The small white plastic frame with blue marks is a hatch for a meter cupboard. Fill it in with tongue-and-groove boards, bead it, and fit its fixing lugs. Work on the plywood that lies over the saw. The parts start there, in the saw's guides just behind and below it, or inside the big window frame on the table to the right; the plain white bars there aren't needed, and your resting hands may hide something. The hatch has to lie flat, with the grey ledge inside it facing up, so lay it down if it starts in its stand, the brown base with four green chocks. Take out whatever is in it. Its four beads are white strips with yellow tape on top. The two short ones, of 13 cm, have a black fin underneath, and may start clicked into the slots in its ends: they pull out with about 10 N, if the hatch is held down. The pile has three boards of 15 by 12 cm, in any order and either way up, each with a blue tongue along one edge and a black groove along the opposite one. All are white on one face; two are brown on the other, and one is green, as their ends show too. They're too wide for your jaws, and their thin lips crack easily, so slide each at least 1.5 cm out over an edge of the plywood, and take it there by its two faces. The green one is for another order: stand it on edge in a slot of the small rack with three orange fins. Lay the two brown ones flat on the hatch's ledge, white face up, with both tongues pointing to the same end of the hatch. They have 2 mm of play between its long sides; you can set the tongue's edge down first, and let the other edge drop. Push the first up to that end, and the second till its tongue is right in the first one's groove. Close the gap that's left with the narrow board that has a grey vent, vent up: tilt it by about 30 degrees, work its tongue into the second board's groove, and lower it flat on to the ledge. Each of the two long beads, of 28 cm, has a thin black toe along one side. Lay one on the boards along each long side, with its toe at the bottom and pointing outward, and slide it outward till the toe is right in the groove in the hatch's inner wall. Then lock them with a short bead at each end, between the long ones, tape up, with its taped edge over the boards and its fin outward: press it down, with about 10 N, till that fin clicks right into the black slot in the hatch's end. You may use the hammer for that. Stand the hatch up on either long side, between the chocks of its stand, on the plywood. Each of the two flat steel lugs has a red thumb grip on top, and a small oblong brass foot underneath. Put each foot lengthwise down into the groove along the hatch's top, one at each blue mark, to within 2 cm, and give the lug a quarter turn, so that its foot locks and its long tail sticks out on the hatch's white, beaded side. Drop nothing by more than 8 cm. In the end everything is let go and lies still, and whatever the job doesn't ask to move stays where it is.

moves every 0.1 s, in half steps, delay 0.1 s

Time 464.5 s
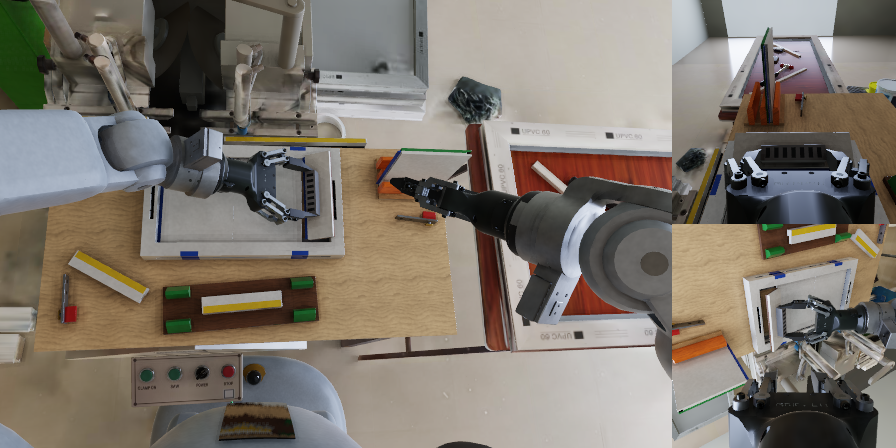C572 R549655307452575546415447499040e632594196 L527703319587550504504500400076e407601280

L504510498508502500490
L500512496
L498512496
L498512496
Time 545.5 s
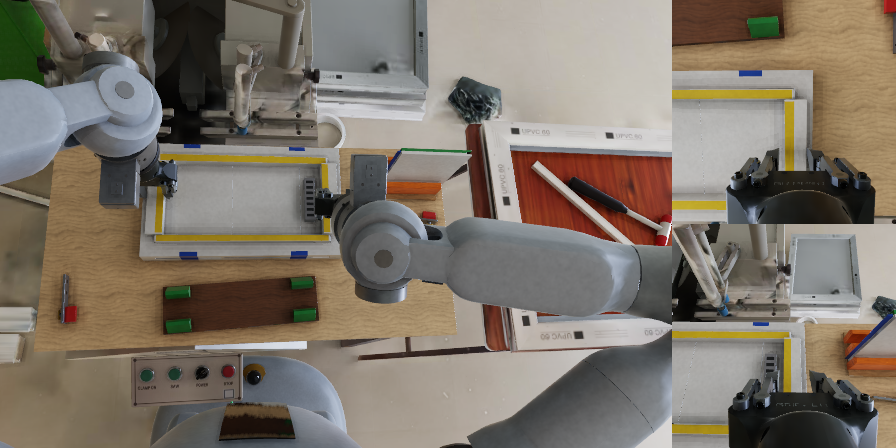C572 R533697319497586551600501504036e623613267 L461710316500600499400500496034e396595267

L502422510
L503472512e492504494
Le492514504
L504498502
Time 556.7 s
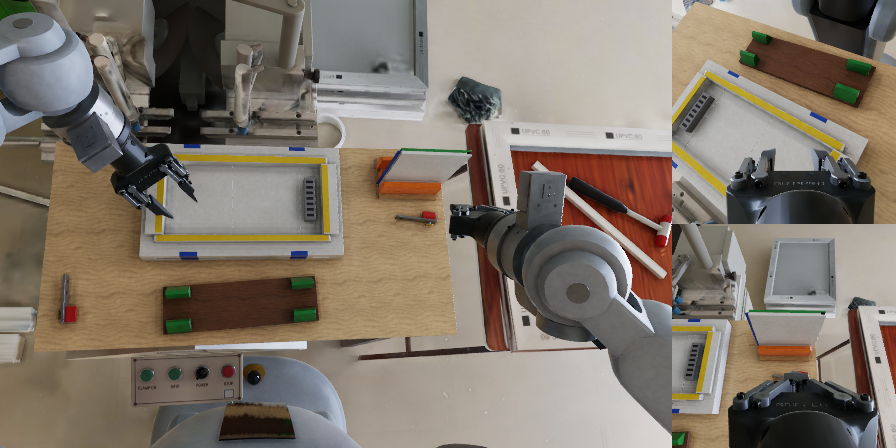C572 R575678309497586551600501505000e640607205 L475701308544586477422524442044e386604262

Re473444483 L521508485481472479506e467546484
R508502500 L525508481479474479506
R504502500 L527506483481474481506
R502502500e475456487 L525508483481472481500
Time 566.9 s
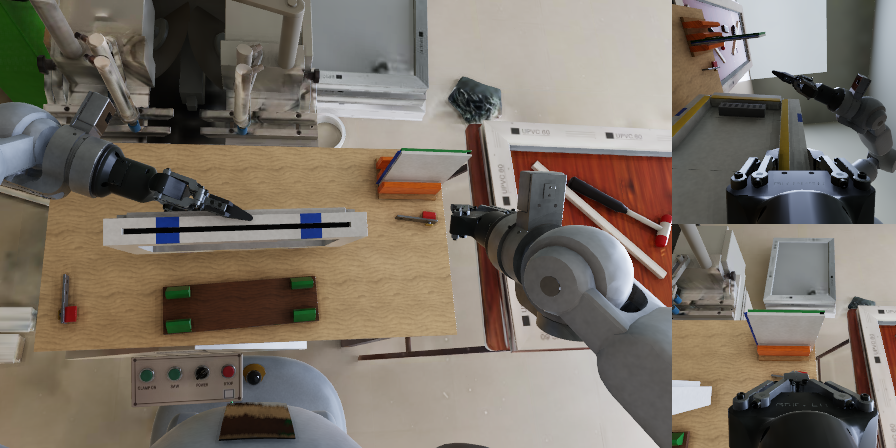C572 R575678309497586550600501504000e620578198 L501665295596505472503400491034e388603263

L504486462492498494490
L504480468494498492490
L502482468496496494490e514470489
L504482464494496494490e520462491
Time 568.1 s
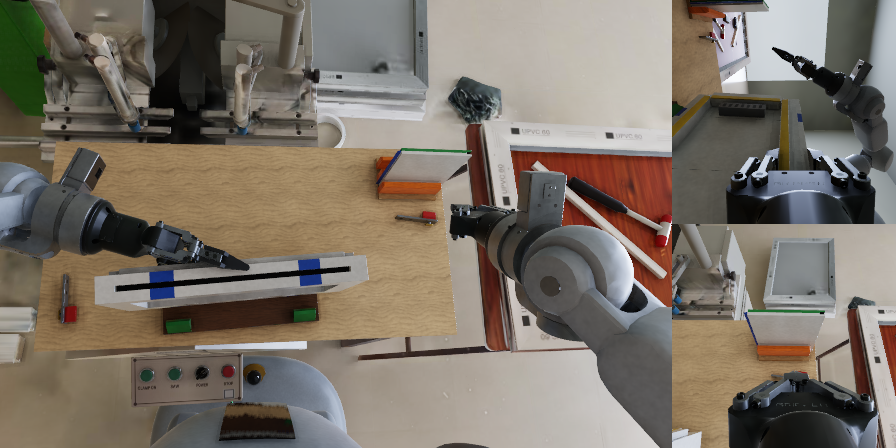C572 R575678309497586550600501504000e620578198 L501665279597503476503400499034e390593258

L504484490498498494490
L504486492498498494490
L504486496
L504484500
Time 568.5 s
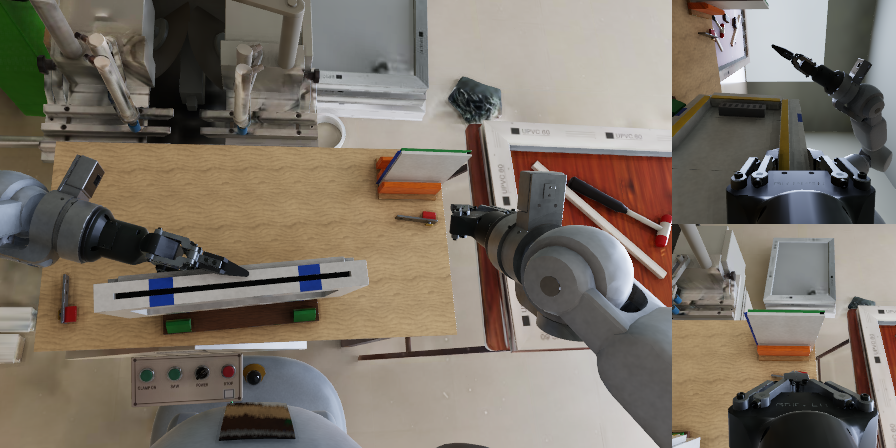C572 R575678309497586550600501504000e620578198 L501665277597502476502400500034e389592257

L504484502
L504484502
L502484502
L502484502
L504484502
L504484502
L504484502
L504484502
L504484502
L502488500
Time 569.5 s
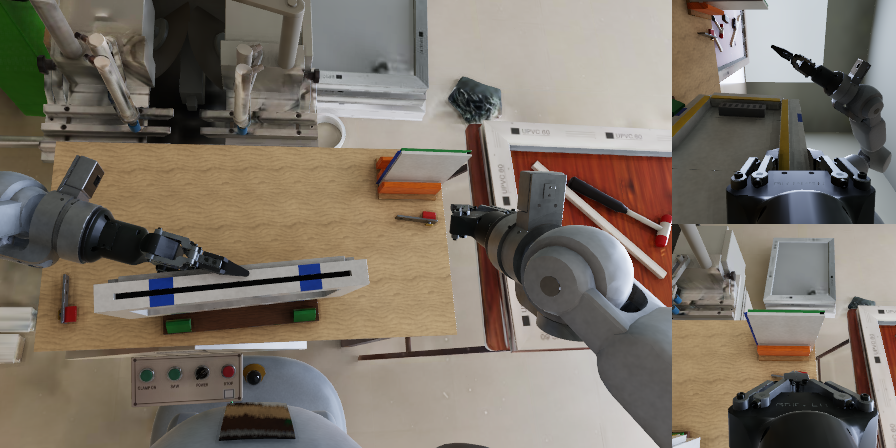C572 R575678309497586550600501504000e620578198 L501664277597502477502400500034e389592256

L502492500
L502496500
L502496500
L500496500
L500496500
L500496500
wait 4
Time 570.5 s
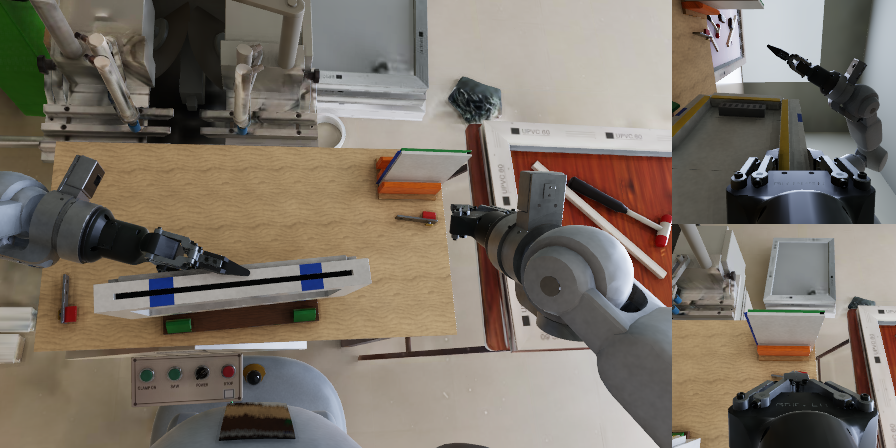C572 R575678309497586550600501504000e620578198 L501663277597500477500400500034e389592256

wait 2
L500502502496502500490
L502506502494502500490
L502510504494504500490
L500510504492504500490
L500508504
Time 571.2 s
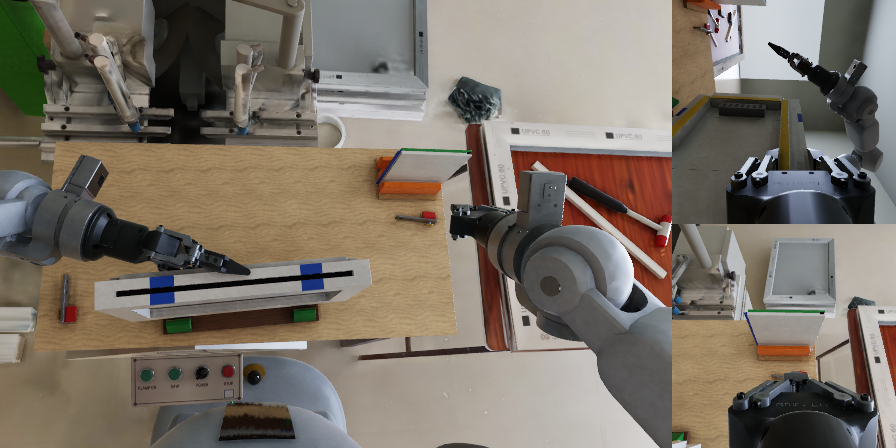C572 R575678309497586550600501504000e620578198 L501663277597498475500400505034e390593258

L500506502
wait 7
L502502498
L502506498
L502512500
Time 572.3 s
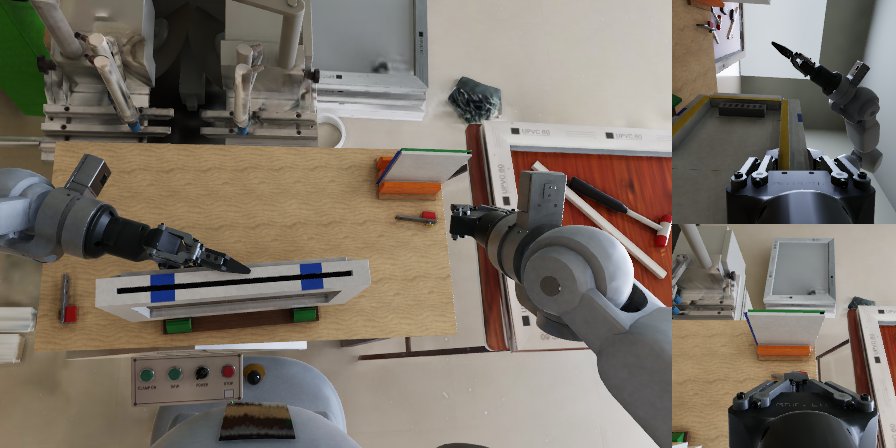C572 R575678309497586550600501504000e620578198 L501664278597499474500400506034e391594260

L500514500
L500514500
L500512500
L500512500
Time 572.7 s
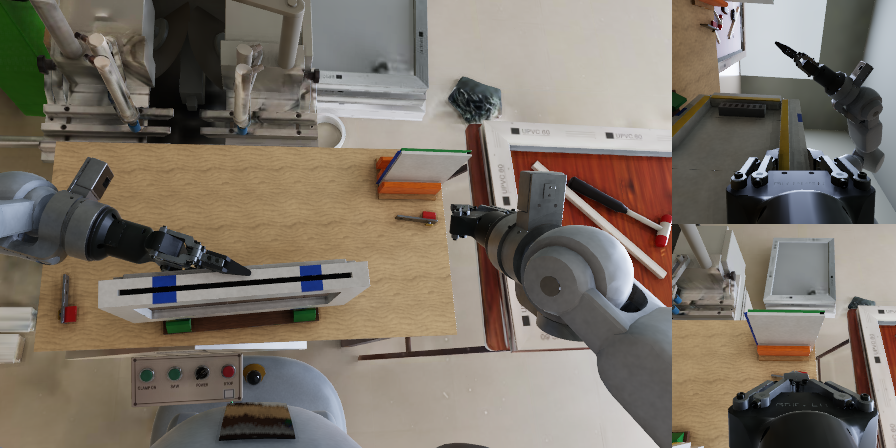C572 R575678309497586550600501504000e620578198 L501667277597498474500400506034e391596262

L500512500e509502512
L500510500e508500510
L498506500
L498504500
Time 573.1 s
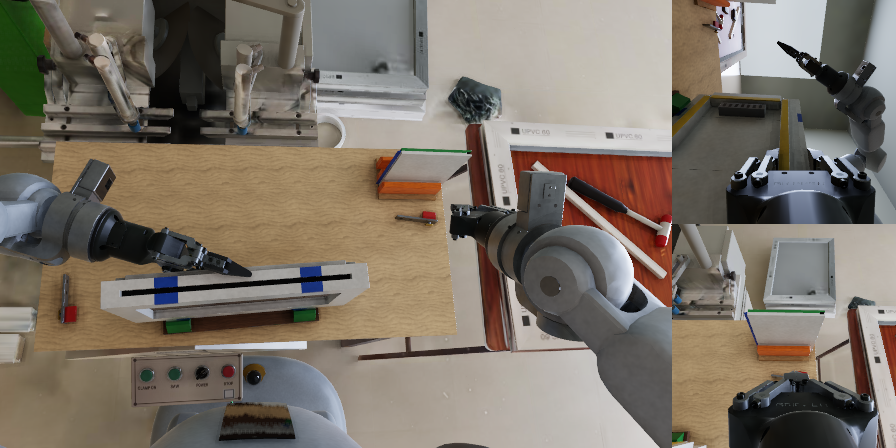C572 R575678309497586550600501504000e620578198 L502668277597498474500400506034e392596263

hold
hold
L500506500
L500510500
L500510500
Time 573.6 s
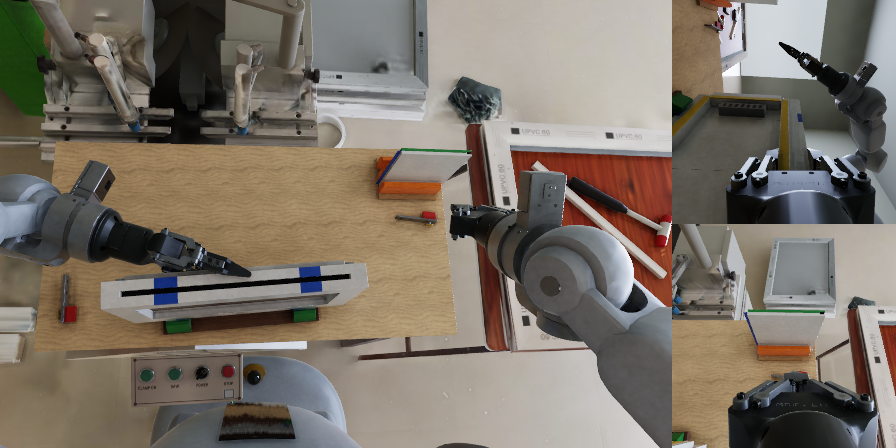C572 R575678309497586550600501504000e620578198 L501669277597499475500400506034e392596264

L500508500
L500508500
L502508500
L502504500502502500526
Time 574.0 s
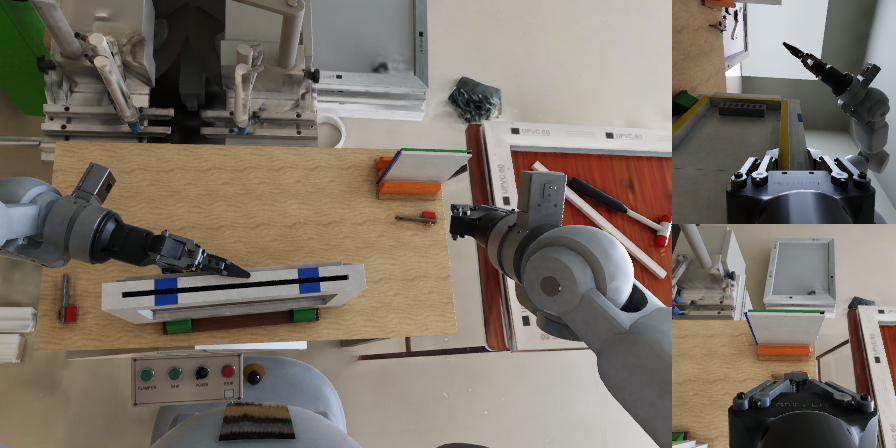C572 R575678309497586550600501504000e620578198 L501671277597498475500400507034e392598265

L500504500502502500526
L500504500502500502523
L498514498500500504508
L498512498
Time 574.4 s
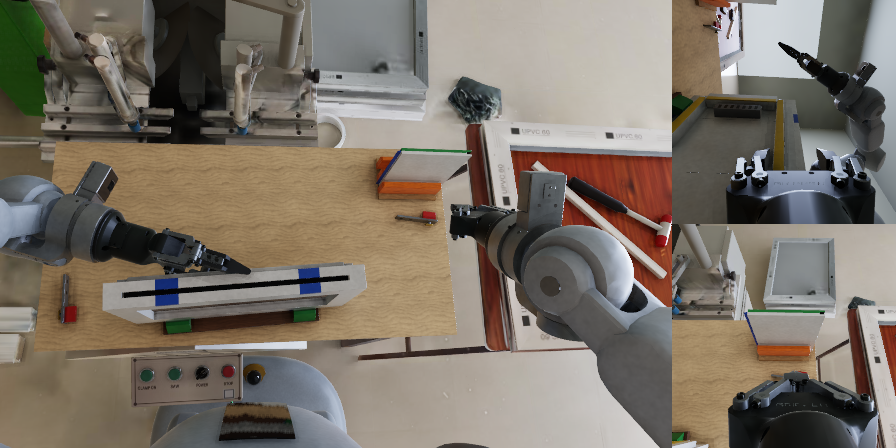C572 R575678309497586550600501504000e620578198 L502670278597497474498400506058e392598265

L498512498
L498514498
L498514498
L498512498
L498512498
L498512498
L498512498
L498512498
L498510498
L498508500
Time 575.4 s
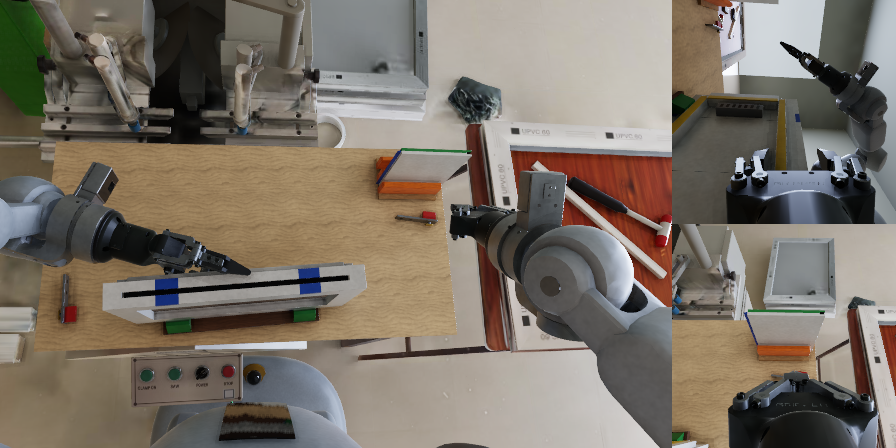C572 R575678309497586550600501504000e620578198 L502671278597497474499400506059e392598265

L498504500
hold
hold
L499500516
L497498530
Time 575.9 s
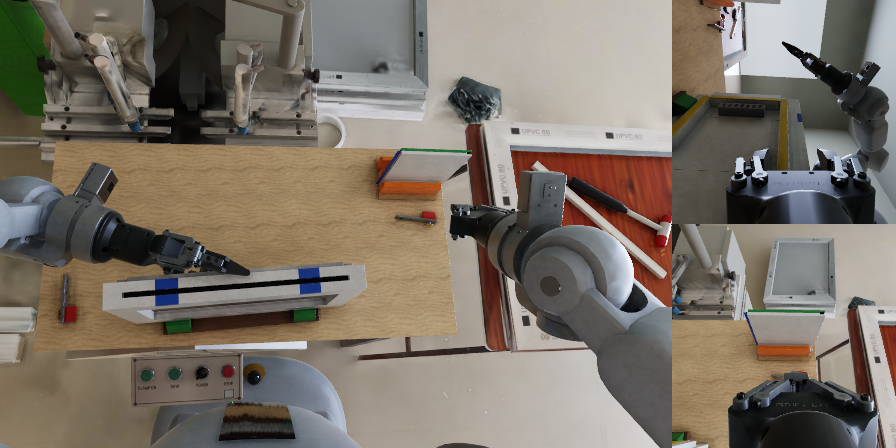C572 R575678309497586550600501504000e620578198 L502671277597498474500400506059e392598265

L497496528
L491498520
L487500515
L487500513
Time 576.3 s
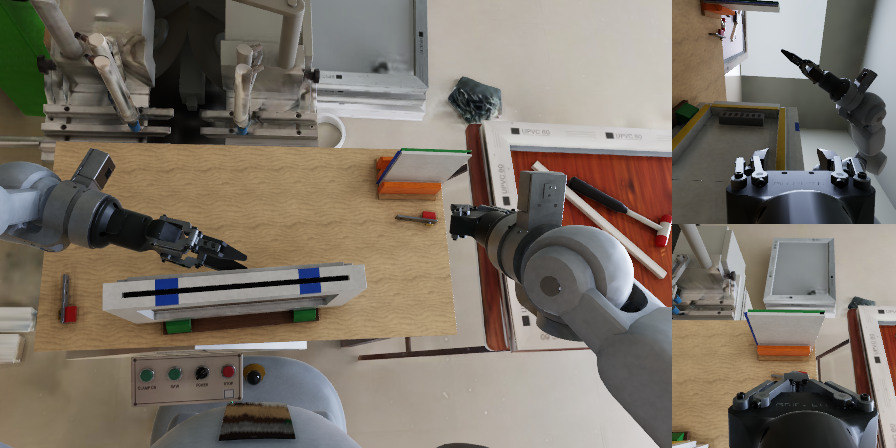C572 R575678309497586550600501504000e620578198 L500671282596498474500400506059e393598266

L488500509
L488502509
L488500509
L490500508
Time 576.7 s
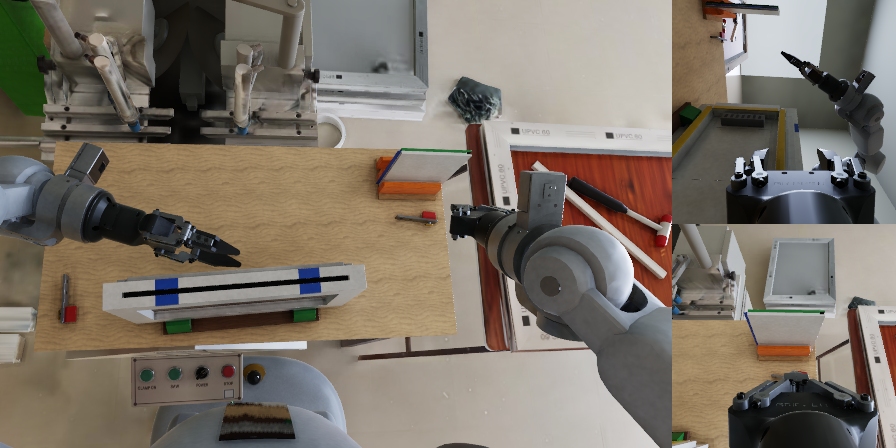C572 R575678309497586550600501504000e620578198 L498671284596498474500400506059e393599266

L490502506
L492500506
L494500504
hold
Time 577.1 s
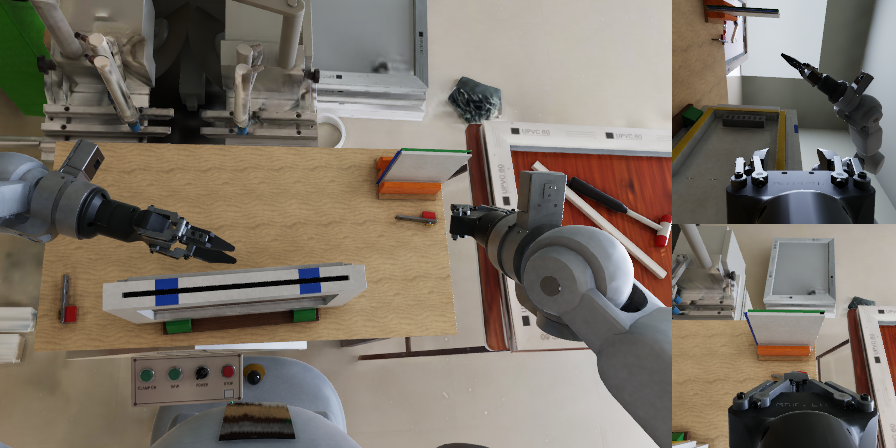C572 R575678309497586550600501504000e620578199 L496671285596498474500400506059e392599266

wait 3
R496512502496486496514
R494522504492472492506
R492526508490466492505e502494540
R492526508490466492500e490482543
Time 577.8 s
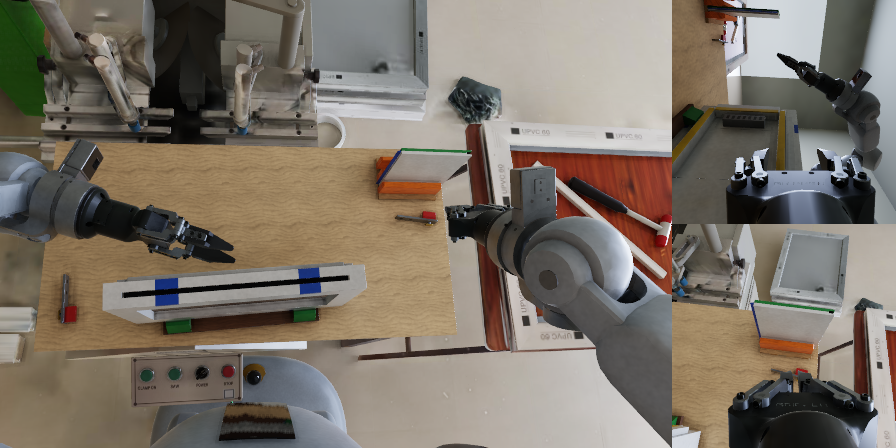C572 R574681309493588546598498519006e622579202 L496671285597498474500400506059e392599266

R498528506489468488500
R494526508490468490500
R492526508490468492505e466466550
R498526508489468488505e464468552
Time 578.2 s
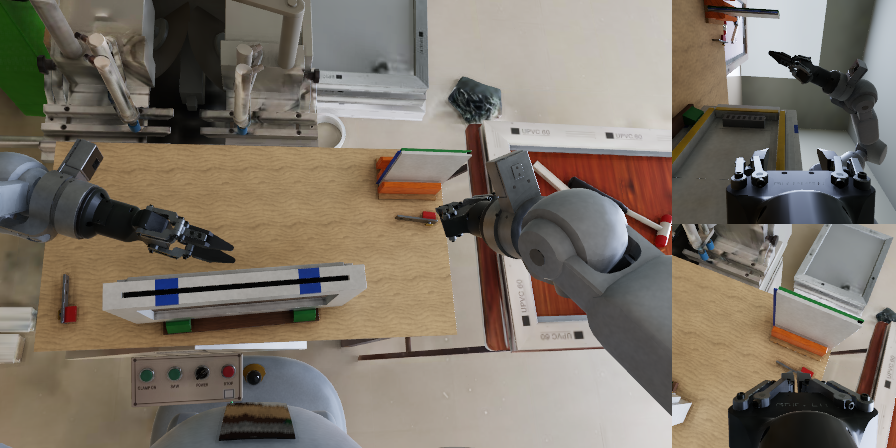C572 R572686310489592538591494540005e620577210 L496671285597498474500400506059e392599266

R498526508489468488505
R494526508490466490500
R492526508490466492500e463478556
R492526508490468490500e445466559
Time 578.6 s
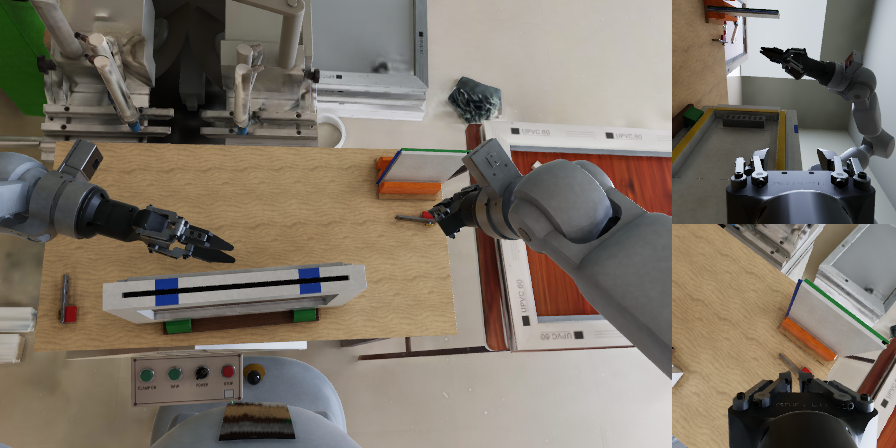C572 R571692311487595527575491565010e616573222 L496671285597498474500400506059e392599266

R502528508489468486500
R496528508490468490500
R494526510492466490500e441478559
R492526510492466490500e425472562
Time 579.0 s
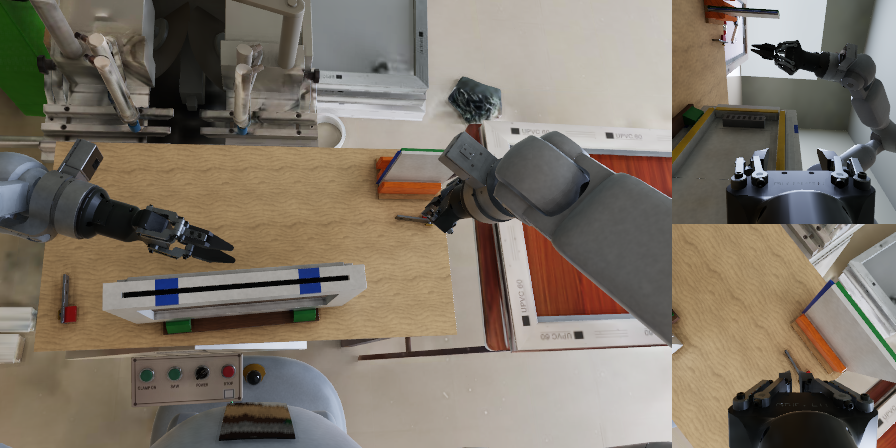C572 R570697312489598517556492582010e607569234 L496671285597498474500400506059e392599266

R502528508489468488500
R500530508489468488500
R496516508494480494500e466496536
R494512506496482496500e465496530
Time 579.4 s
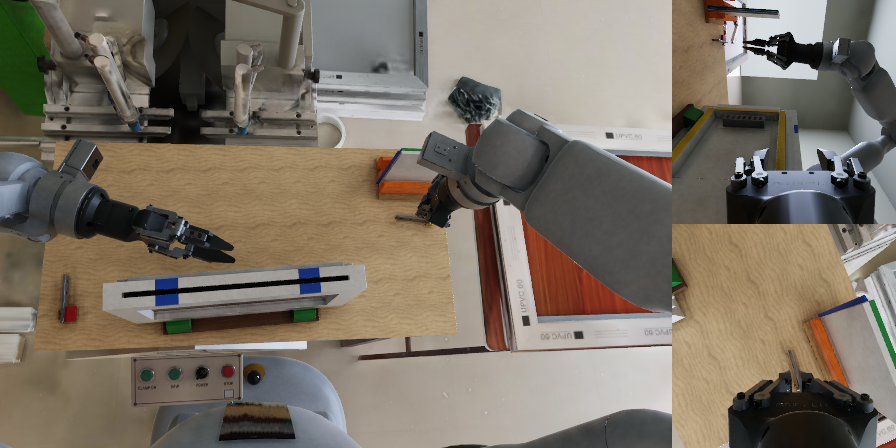C572 R569703313493599509535494593010e596567245 L496671285597498474500400506059e392599266

R500516506494480492500
R498518504494480492500
R496508504498488496500
R496506502498492498500
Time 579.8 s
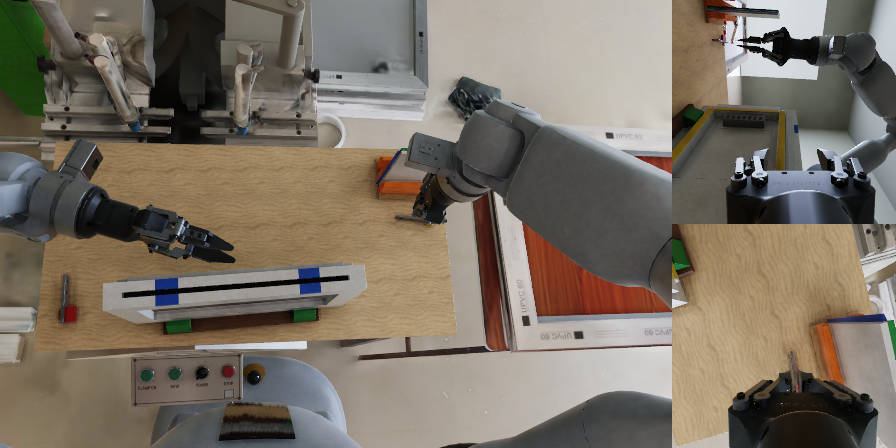C572 R569706314496600504523497597010e591567251 L496671285597498474500400506059e392599266

R496508504496488498500
R496510504496486496500e505512520
R498510506498488496500e509514518
R494510504496488498500
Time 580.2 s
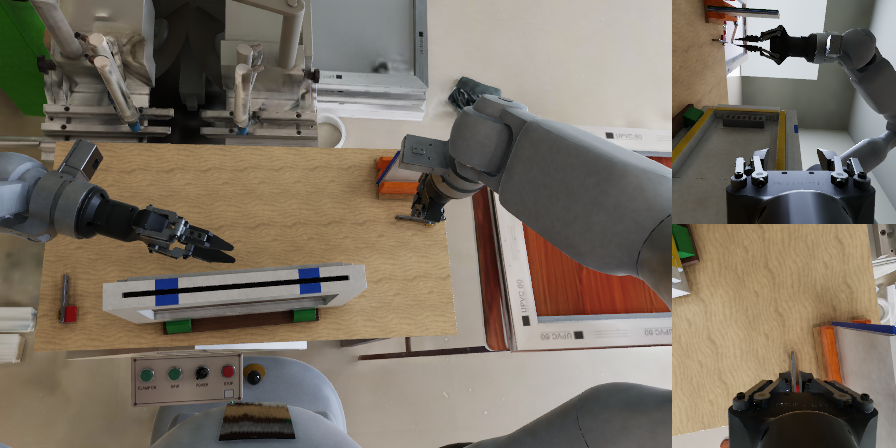C572 R569707314499600502515499599010e590568253 L496671285597498474500400506059e392599266

R496508504496490498500
R496502504
Re508504500
Re510502498
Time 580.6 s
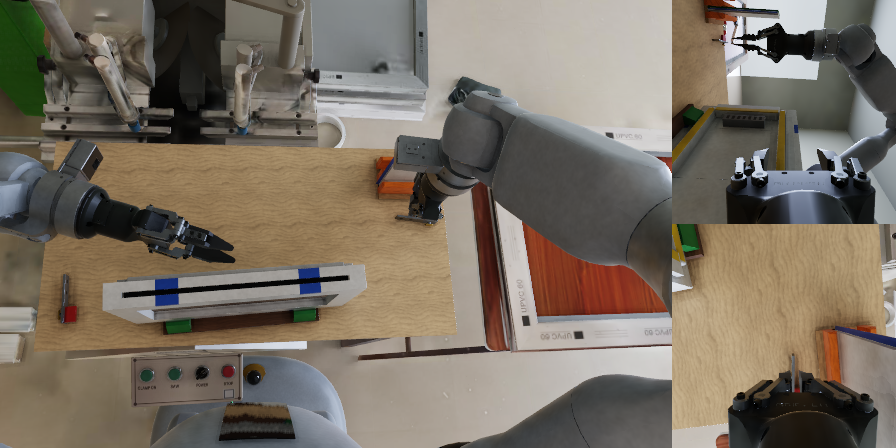C572 R568708315500600499509501600010e590569256 L496671285597498474500400506059e392599266

hold
hold
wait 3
R500516500
R500530500502502500500
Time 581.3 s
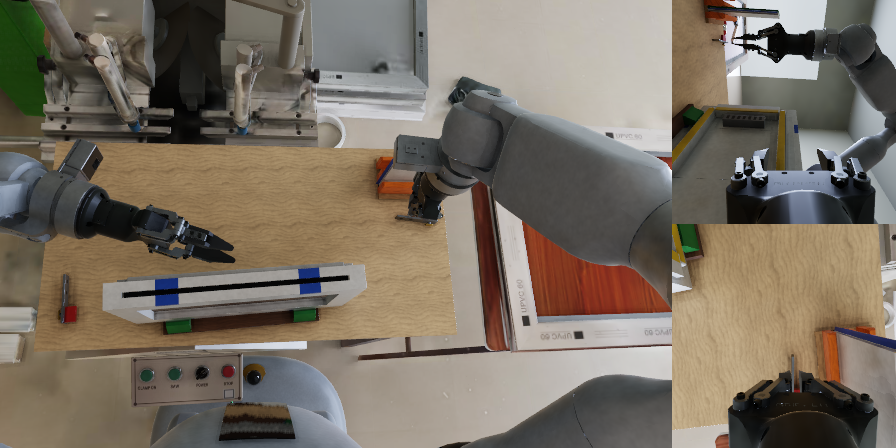C572 R568709315500600500509500600010e591570256 L496671285597498474500400506059e392599266

R500532498
R500526494
R500522496e513514511
R500518496498502502500e512514509
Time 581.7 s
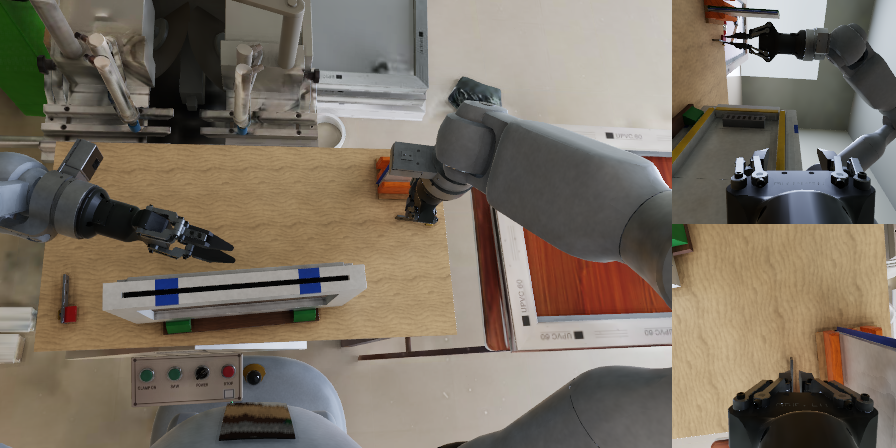C572 R568714315500600501510499600010e591572259 L496671285597498474500400506059e392599266

R496510498
R498508502
R500510502
R498510500
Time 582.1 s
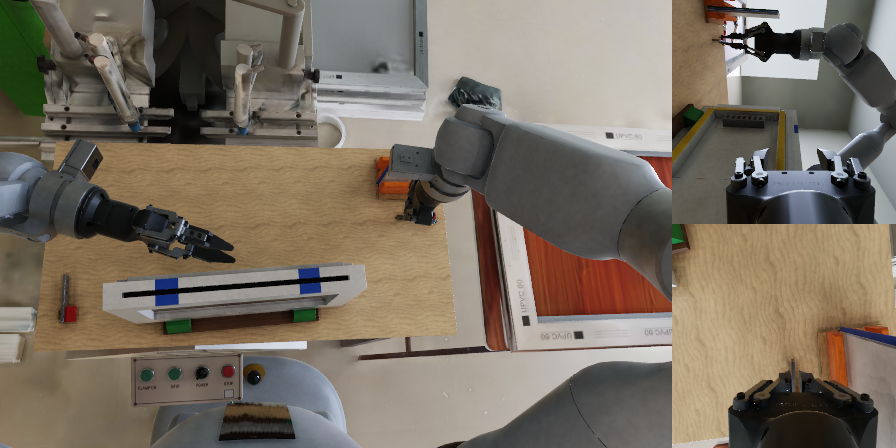C572 R568716315499600500511500599010e593574261 L496671285597498474500400506059e392599266

R498510500
R498510500
R500506500500500500490
R498502500500500500490
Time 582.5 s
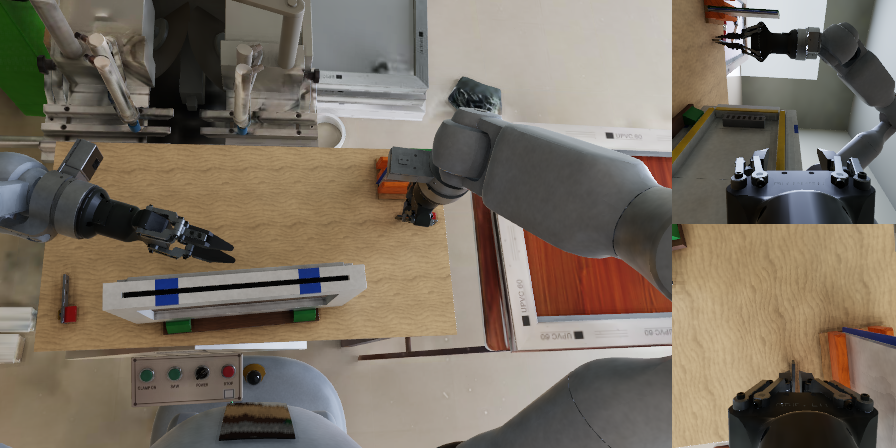C572 R568718315500600500511500599007e593575262 L496671285597498474500400506059e392599266

hold
hold
hold
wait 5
L500496502516504503470
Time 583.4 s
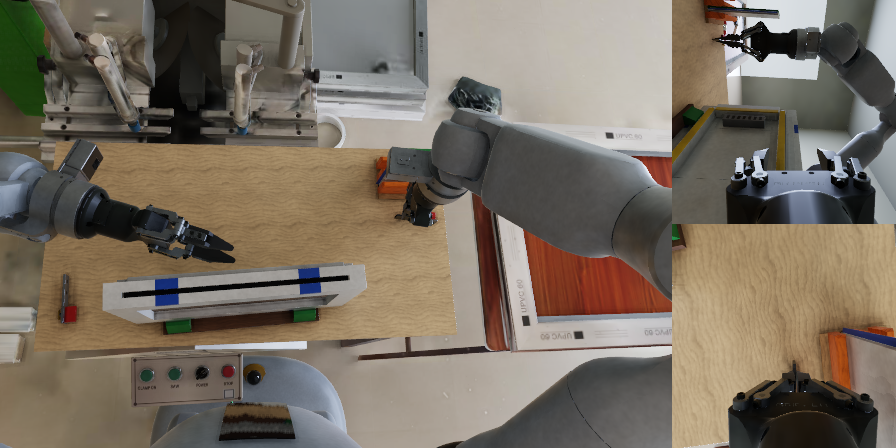C572 R568719315500600500511500599003e593575262 L496671285597498474500400506059e392599265

L498492506532508504470
L498488510540510504473
L498490508538510504488
L498488508538510504494
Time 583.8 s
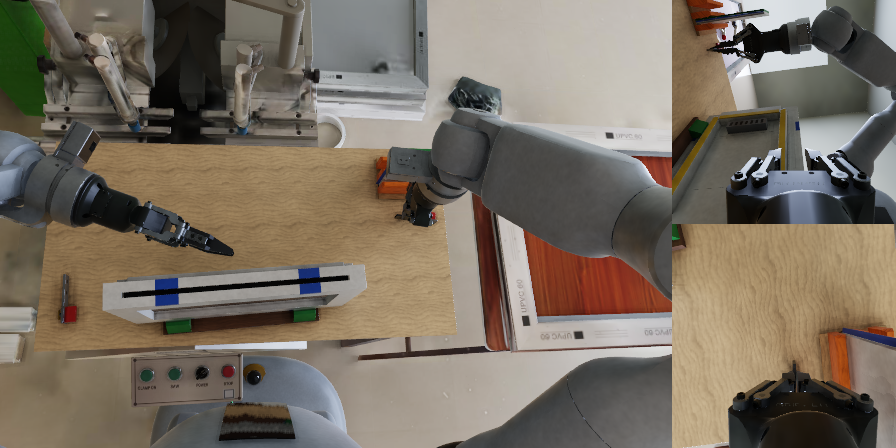C572 R568719315500600500511500599003e593575262 L495670286595507469503401484027e392596263

L500488508538510506500
L500488510538510506500e489488473
L500488508538510504500e485492473
L498486508538510502500
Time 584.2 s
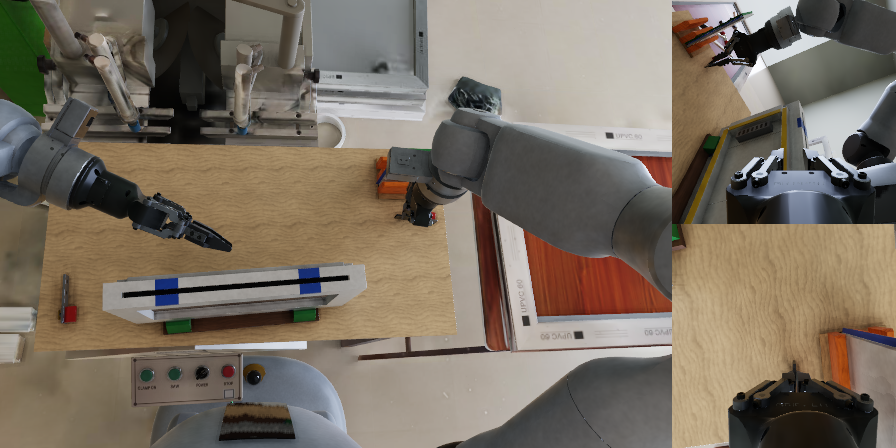C572 R568719315500600500511500599003e593575262 L495668287592519466505408461024e391592259

L498488506538510504500
L498488506538510504500
L500488504538512504500
L502490504538512504500e483502473
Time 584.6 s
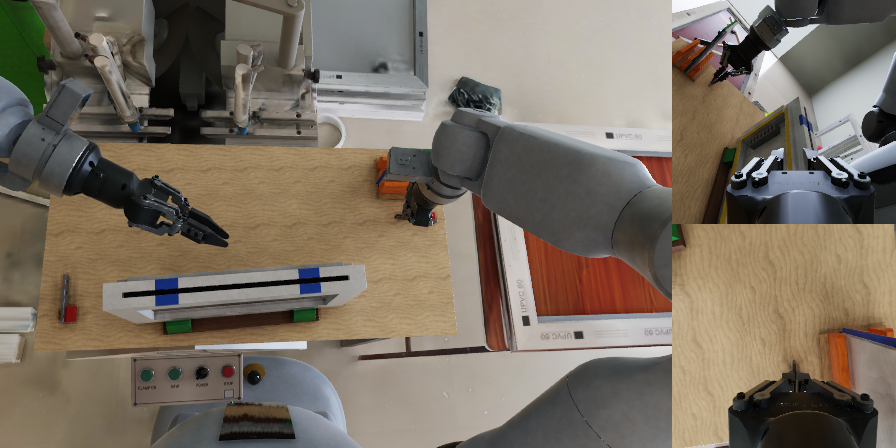C572 R568719315499600500511500599003e593575262 L494666289588533467503425434024e389589253

L502490504538512504500e479506473
R498470500502498500498 L502488502532512502500
R496440498504496500498 L502488500528510503500
R496428502506496500498 L502492500524508503500
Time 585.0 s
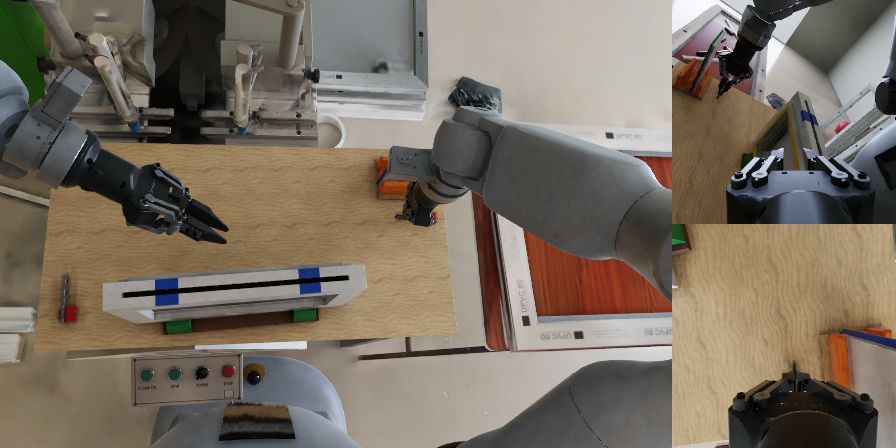C572 R567715315499600500510500600003e593573260 L493665290584544469499444417024e387589248

R478442501512484501498 L502490500528510503500
R462452500520472501498 L500492502534512504500e483508477
R454456492520468503498e521482443 L502488502536514504500e481510475
R453458490520468503498e527488445 L504486502536514502500
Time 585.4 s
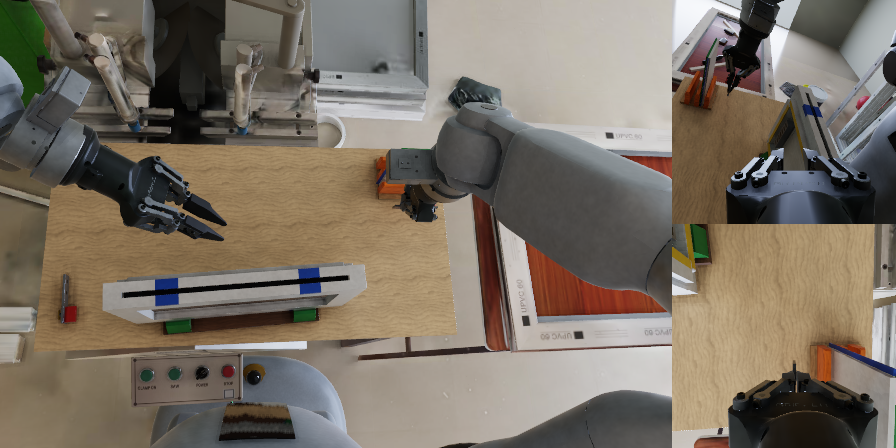C572 R562704315498599510496490599003e593567249 L493664291581553474494464407024e385588243

R452458492522468503498 L504488502536514504500
R451458490522468503498 L502490502536514504500
R453458490522468503498 L502488502536516504500
R454460492522468503498 L502488504536514504500e483512479
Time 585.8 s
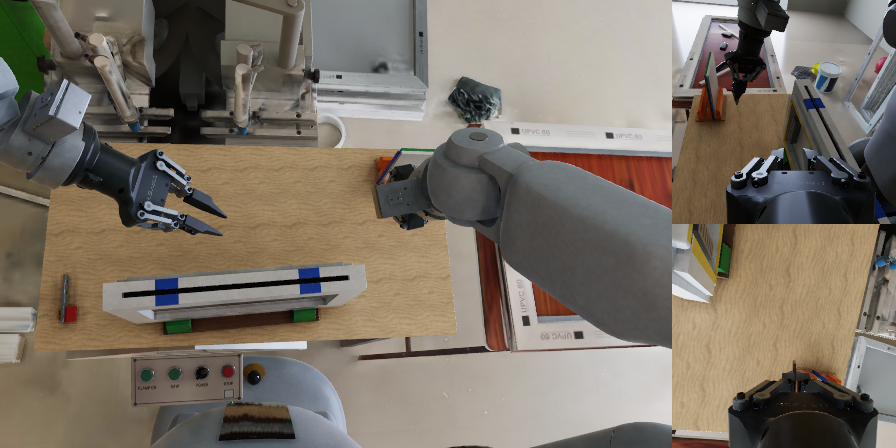C572 R553696315492597523476476594003e596565240 L492662292577561481486486402024e383588239

R454460492520468503498e528504457 L502486506536514504500e481516479
R454458492520468501498e532508460 L504486504536516504500
R452458494522468503498 L504484506536516504500
R452458494522468503498 L502486504536516504500
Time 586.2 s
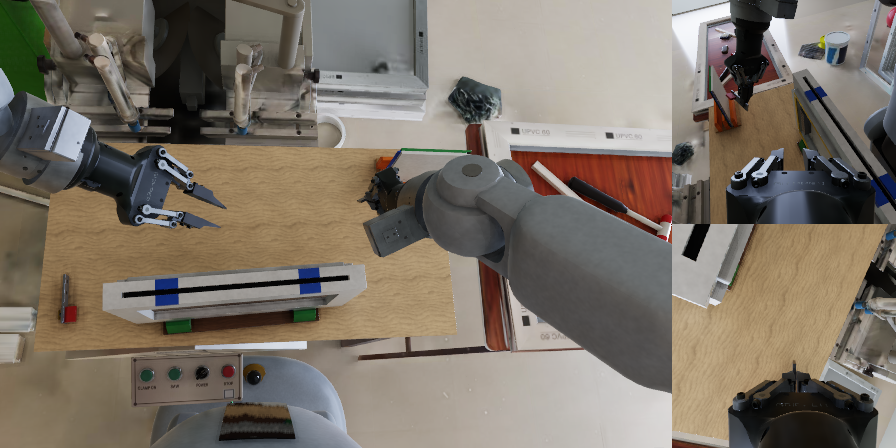C572 R543687314483592536453460579003e602565230 L492660295572569492475515404024e380590234

R454460492522470503498 L500486506536516504500e483516481
R454458494522468503498 L502486506536516504500e483520485
R454458492522468503498 L504484508534516504500
R454458494522470503498e535520476 L504486506534516506500
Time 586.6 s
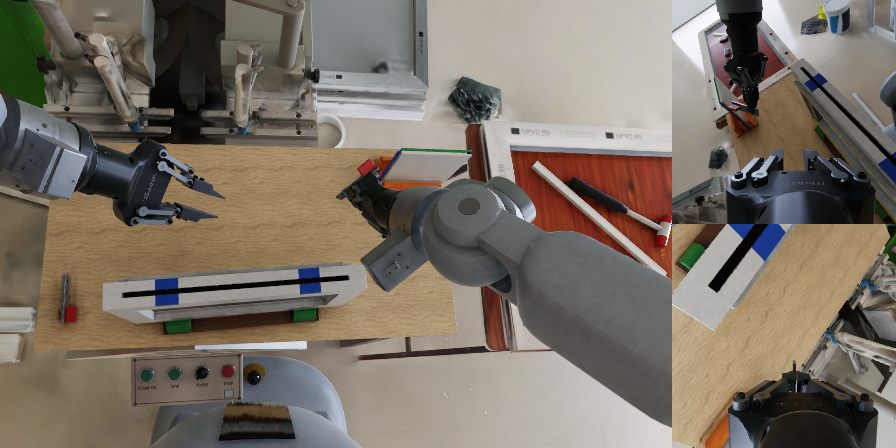C572 R533678313471585545438448559003e606566223 L491657297569572503464538415024e378592230

R454458492522468503498e537524482 L502486508536516506500
R452458494522468505498 L502484508534516504500e483524489
R454458496522470503498 L502484508534518504500e482528493
R454460494522470503498 L504484506534518506500
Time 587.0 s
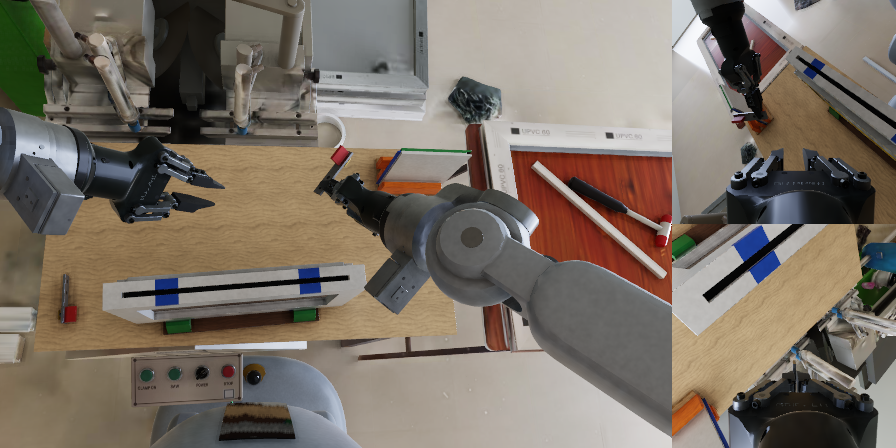C572 R523670312458576550428439534003e612570220 L491654300567573514453556432024e375595227

R454458494522468503498e532524498 L504484506534518506500
R454458494520468503498e534528504 L504482506534518506500
R452456494520470505498 L502482506534518506500
R454456498522470505498 L504480504534518506500e484530497
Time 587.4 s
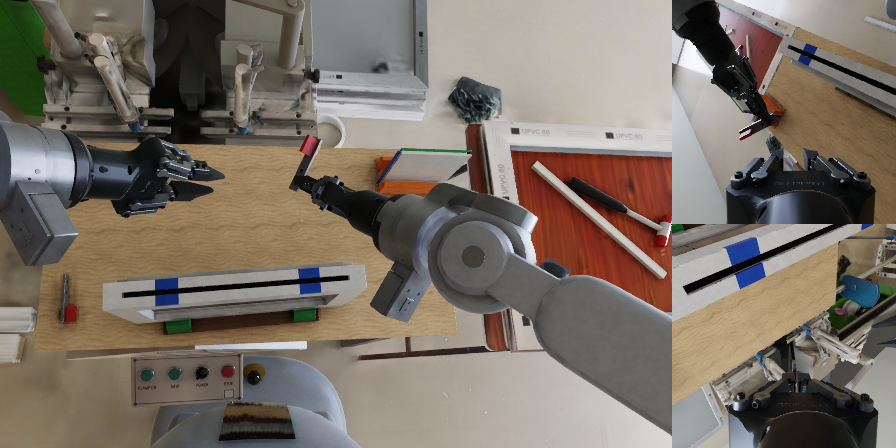C572 R513662310445568550425434506003e617574220 L491651303565572525443568454024e373599225

R456458498522468503498 L502478504534518508500e484534501
R456458498522470503498 L502478504532520508500
R456456498522470505498 L502478506532520506500
R454456496522470503498e519524529 L502476506532518506500
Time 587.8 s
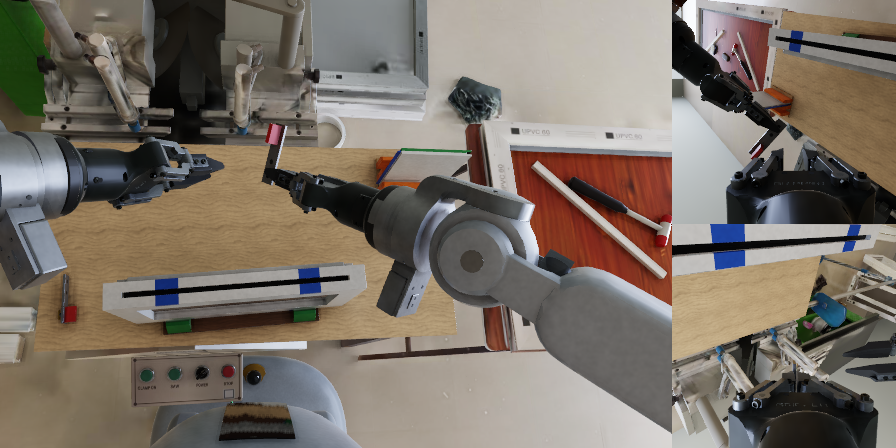C572 R505654309434560546427434482003e619576221 L490646305565569533435572477024e371603224

R474472503512484501498e515518521 L502472504532518508500
R492488502 L500470504534520508500
R502496504 L498468502534520508500e486536503
L500468500533520510500
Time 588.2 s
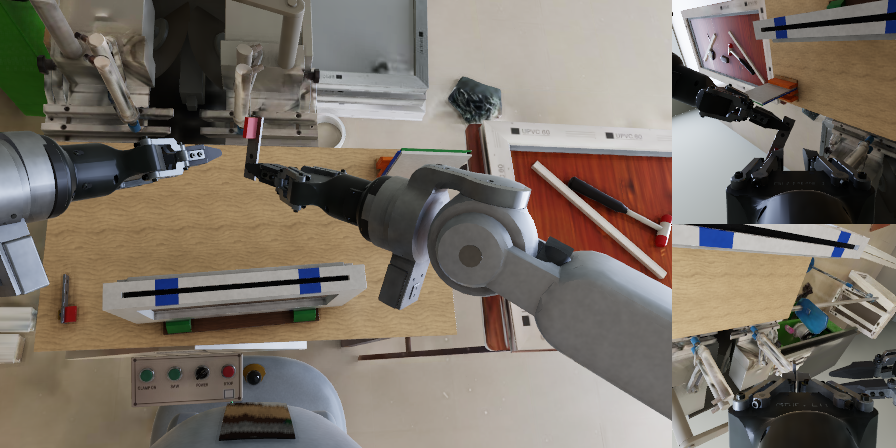C572 R499649308428555542432435466003e621579225 L489641308566563541429571505024e368608222

L500472498529518511500
L500476498524516507500
L500478498520514505500
L506488502514510505500
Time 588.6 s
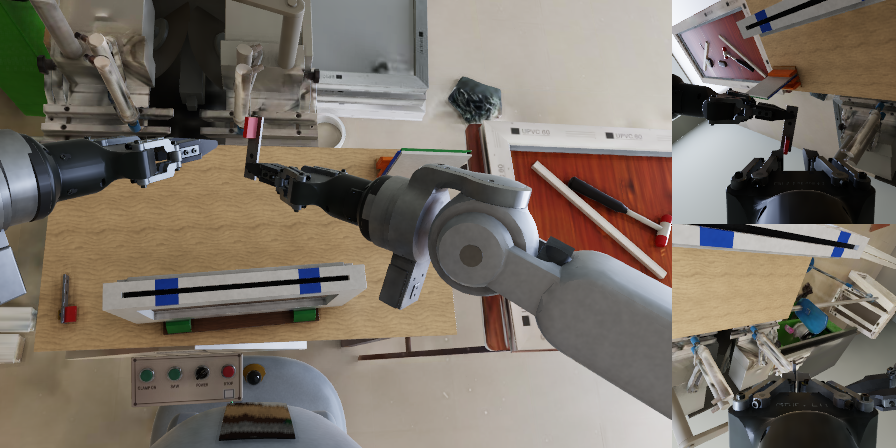C572 R499649308428555542432435466003e621579225 L489634308567558546427561530024e366614222

L510496504510506504500
L510502504506504504500e501502514
L512504503506506502500e501502514
L512502503506506502500
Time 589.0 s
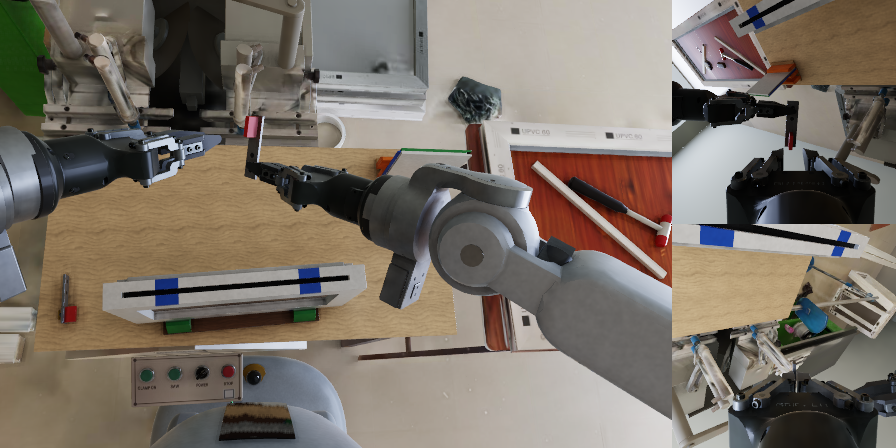C572 R499649309428555542432436466003e621579225 L490633309568556547427557537024e366615223

L510504504504504504500
L508506504504504504500
L506504500
L504502498
